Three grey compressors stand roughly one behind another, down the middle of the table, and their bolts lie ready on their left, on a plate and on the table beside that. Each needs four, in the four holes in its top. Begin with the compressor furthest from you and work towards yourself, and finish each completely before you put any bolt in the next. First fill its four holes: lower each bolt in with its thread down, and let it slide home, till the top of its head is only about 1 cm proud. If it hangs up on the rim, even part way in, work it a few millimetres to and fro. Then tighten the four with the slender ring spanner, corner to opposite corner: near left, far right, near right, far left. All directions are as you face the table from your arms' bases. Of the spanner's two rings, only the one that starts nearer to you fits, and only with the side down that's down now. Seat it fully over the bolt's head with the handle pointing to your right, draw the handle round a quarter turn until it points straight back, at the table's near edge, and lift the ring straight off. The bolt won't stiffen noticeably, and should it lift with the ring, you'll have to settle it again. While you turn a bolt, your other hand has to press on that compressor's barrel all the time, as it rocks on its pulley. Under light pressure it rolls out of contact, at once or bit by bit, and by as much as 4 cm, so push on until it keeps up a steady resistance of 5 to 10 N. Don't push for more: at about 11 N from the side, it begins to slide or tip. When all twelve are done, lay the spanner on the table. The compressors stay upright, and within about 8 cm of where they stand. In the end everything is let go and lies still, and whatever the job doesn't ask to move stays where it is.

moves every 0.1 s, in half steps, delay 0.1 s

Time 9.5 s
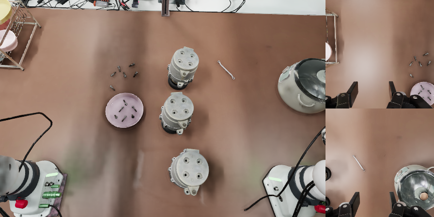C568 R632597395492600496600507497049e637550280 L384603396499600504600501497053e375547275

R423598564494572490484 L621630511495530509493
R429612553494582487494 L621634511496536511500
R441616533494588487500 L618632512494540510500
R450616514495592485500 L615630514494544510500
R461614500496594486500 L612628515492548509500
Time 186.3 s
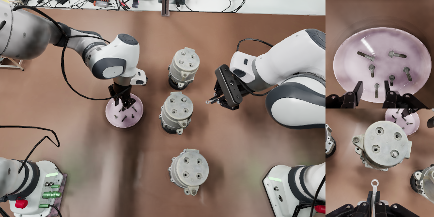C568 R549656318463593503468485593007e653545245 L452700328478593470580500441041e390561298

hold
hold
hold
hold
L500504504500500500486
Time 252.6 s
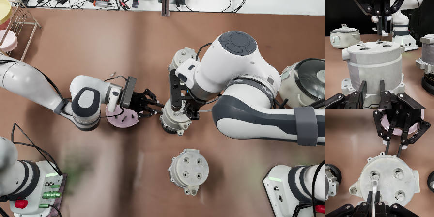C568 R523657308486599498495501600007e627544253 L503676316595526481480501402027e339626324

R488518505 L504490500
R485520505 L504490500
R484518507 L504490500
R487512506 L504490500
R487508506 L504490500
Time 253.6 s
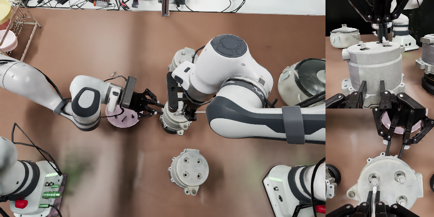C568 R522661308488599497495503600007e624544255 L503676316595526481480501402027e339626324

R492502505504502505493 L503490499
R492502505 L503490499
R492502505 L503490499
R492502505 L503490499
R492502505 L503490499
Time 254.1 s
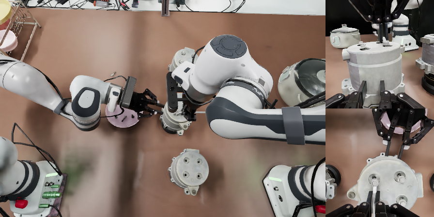C568 R522661308488599497495502600007e624544255 L503676316595526481480501402027e339626324

R495502504 L503490499
L503490499
L503490499
L503490499
L503490499
R501504498499508502493 L501490498
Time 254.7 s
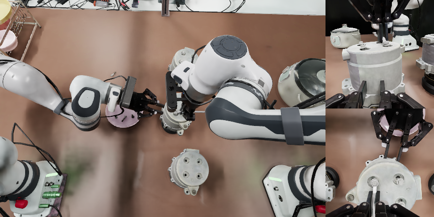C568 R521661309486599498496501600007e623544255 L503676317595526481480501402027e339626324

R501504494497518501493 L502490497
R500504488495536501493 L502490497
R500504484493550500493 L502490497
R501504479491564499493 L500490496
R500504477491572499493 L500490496
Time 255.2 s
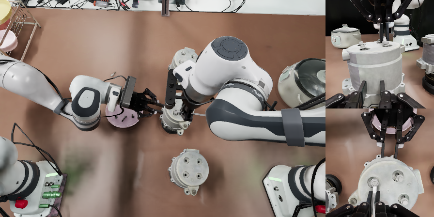C568 R520661308486599498514504599007e624544255 L503676317595526481481501402027e339626324

R500502477491576499493 L500490496
R498502476489578498493 L500490496
R497502477489580498493 L500490496
R496502479489580498493 L500490496
R498502480489580498493 L500490496
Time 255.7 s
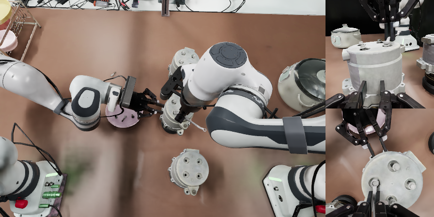C568 R519660305486599500559509580007e624544254 L503676317595526481481501402027e339626324

R495502481488580497493 L500490496
R494502483489582496493 L500490496
R494502487489582496493 L500490496
R492500490489576496493 L500490496
R490500494489572496493 L499490495
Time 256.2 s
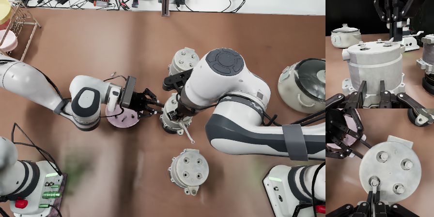C568 R517660302486599501591513539007e623544253 L503676317595526481481500402027e339626324

R490500497489560496493 L500490496
R489498498489552496493 L500490496
R494500499491540495493 L500490496
R496500500491532495493 L500490496
R497500498494520494493 L500490496
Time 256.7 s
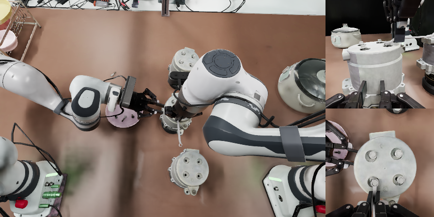C568 R516660302485599501599514504007e622544253 L503676317595526481481500402027e339626324

R499500497494514494493 L500490496
R502500497494508494493 L500490496
R502500497495504492493 L502490497
R502500497495502492493 L502490497
R503500495495500492493 L502490497
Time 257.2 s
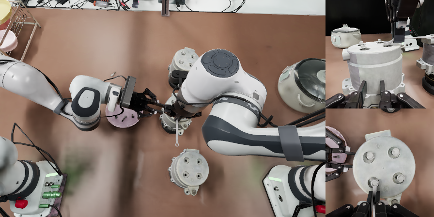C568 R515660302485599502599515496007e622544253 L503676317595526481481500402027e339626324

R503500495495500492493 L502490497
R506500494495500492493 L502490497
R506500494495500492493 L502490497
R506500494495500492493 L502490497
R506500494495500492493 L502490497
R506500494495500492493 L502490497
R505500496496500495493 L502490497
L502490497
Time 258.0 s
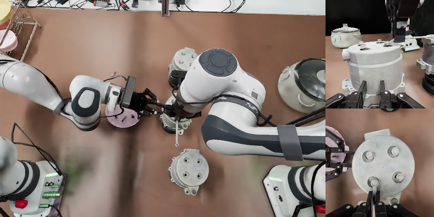C568 R515660302487599501599513496007e622545254 L503676317595526481481500402027e339626324

L502490497
L503490495
L503490495
R501496498 L503490495
R501492498 L503490495
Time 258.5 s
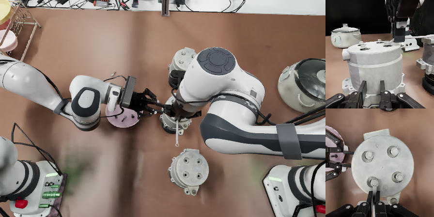C568 R515660302488599500599512495007e621545254 L503676317595526481481500402027e339626324

R501486498 L503490495
R501482498 L503490495
R501478498 L505490496
R503476499 L505490496
R508474502502492501493 L505490496
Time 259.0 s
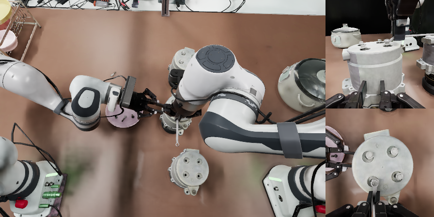C568 R515659302489599500599511495007e621545254 L503676317595526481481500402027e339626324

R511472504502484501493 L505490496
R523472516505460503493 L505490496
R531474525507440504493 L505490496
R540480535509422505493 L505490496
R544484535509410505493 L505490496
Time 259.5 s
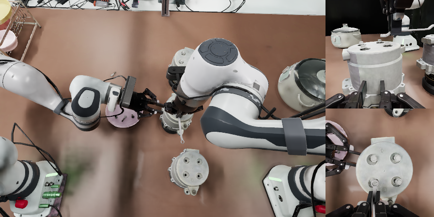C568 R517656305489599500598511514007e622544254 L503676317595526481481500402027e339626324

R546490532510404506493 L505490496
R545494526510400506493 L505490496
R544496524510398506493 L505490496
R542496523509396508493 L505490496
R542498523511396509493 L505490496
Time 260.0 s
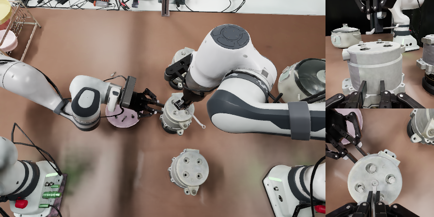C568 R523656313489599499574509567007e624544254 L503676317595526481481500402027e339626324

R542498523511398509493 L505490496
R539500521511406509493 L505490496
R535500519510412511493 L505490496
R530502516510426511493 L505490496
R527504513507438511493 L505490496
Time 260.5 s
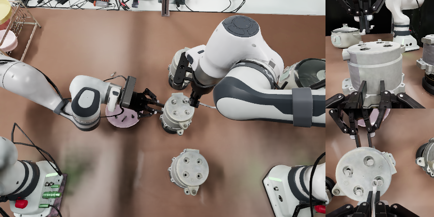C568 R529657319489599498524505597007e626544255 L503676317595526481481500402027e339626324

R521504508507454511493 L505490496
R516504505506464510493 L505490496
R509502501506476510493 L505490496
R504502498505482512493 L505490496
R499500497503488511493 L505490496
